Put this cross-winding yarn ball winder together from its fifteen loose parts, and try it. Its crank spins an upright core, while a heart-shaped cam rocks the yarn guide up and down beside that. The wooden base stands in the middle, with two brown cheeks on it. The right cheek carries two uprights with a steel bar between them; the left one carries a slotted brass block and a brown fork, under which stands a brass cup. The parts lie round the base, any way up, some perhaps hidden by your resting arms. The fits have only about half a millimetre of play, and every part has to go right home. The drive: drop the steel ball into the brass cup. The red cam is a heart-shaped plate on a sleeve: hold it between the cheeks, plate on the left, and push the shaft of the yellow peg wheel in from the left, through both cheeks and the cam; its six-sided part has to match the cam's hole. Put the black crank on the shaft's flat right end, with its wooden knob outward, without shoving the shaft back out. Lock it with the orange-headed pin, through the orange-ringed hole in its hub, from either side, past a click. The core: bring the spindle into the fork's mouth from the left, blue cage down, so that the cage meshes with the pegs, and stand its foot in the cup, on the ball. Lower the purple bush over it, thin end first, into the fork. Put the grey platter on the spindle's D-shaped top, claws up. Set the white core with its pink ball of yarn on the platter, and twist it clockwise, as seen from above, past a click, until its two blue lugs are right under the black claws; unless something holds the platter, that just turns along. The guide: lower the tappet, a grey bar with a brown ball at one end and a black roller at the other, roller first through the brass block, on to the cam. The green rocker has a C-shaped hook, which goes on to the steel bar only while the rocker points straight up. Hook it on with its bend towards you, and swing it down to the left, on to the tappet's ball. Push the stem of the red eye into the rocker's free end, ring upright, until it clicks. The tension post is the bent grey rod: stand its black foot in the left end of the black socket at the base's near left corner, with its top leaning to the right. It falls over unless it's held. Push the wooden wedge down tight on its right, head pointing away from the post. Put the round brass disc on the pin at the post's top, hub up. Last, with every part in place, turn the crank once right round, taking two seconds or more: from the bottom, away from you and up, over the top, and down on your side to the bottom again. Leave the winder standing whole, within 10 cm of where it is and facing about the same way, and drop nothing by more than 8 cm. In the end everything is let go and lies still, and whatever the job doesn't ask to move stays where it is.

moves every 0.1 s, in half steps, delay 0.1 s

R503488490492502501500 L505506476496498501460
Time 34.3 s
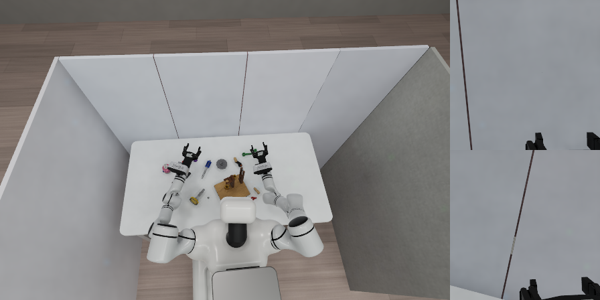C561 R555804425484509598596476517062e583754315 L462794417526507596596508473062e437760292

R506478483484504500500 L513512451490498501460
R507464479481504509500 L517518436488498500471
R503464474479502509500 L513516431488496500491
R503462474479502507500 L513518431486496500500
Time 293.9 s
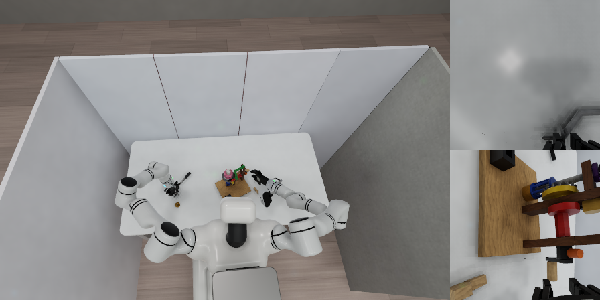C561 R546820386448557564474418552028e618737304 L436832360509600498563497578015e413714323

L500512500
L500506500
hold
L500502500500498500485
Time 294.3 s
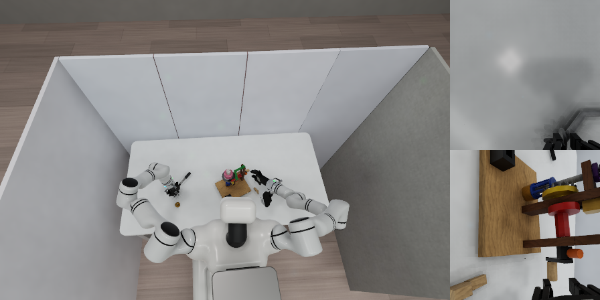C561 R546820386448557564474418552028e618737304 L436833360508600498563497578015e413716323

L500502500500498500485
L498500500502500500495
hold
hold
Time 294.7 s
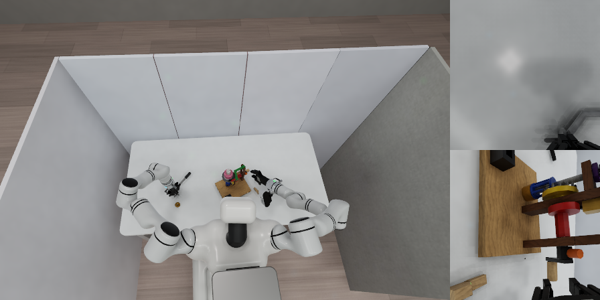C561 R546820386448557564474418552028e618736305 L436833360509600498562496578004e413715323

hold
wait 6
R517478492495496507500 L502490500
R532458486492492515500 L502478502
R550448487496486512500 L499470504
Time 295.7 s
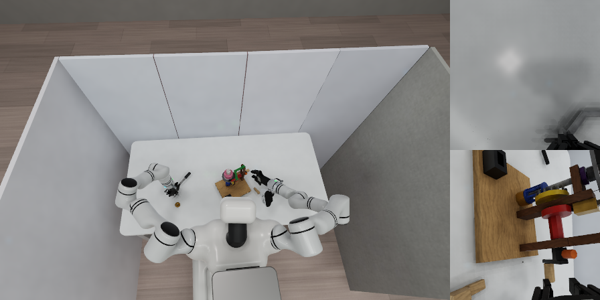C561 R548814384443555561481419555028e620728310 L435832360508600498562496578004e412714323

R553452481494486511500 L501466504
R555450483494486511500 L504466503
R539468493497492508500 L503476504
R551452495494492513500 L521458509500496498497
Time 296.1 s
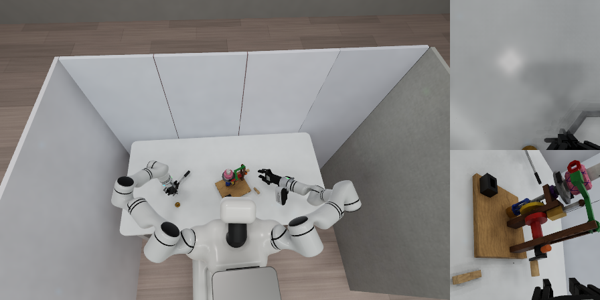C561 R555806381433552553483420557028e622715316 L435827360508600498562496578004e411709323

R564428476489484525500 L541434512499490496497
R570438493496490516500 L554432517499490492497
R549462495497494508500 L554446517499488492497
R532468490495494509500 L554452515497488494497
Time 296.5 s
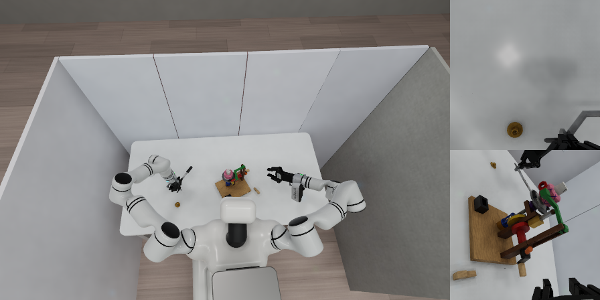C561 R565793377421544543490422562028e624713314 L444815362513599497554495584004e412703324

R525482497499496506500e504514486 L537468511499494496497
R512496502e506514483 L539466513501494496497
R505496509 L549458511499488494497
R503498506 L560450516499488492497
